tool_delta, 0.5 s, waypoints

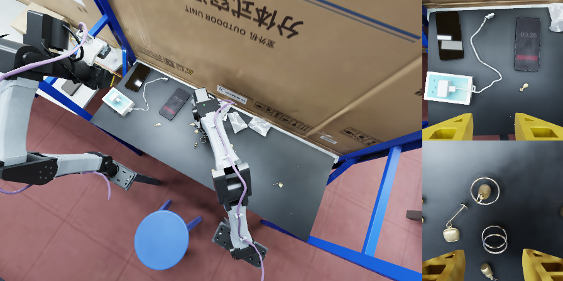R -10 784 273, -1 100 6, 79 5 -62, 37. L -330 525 366, 25 87 43, 86 0 -50, 25. Camera 847, 1 96 28, 100 -1 0

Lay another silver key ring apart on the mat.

R486500527496495501500 L500500500500500500501
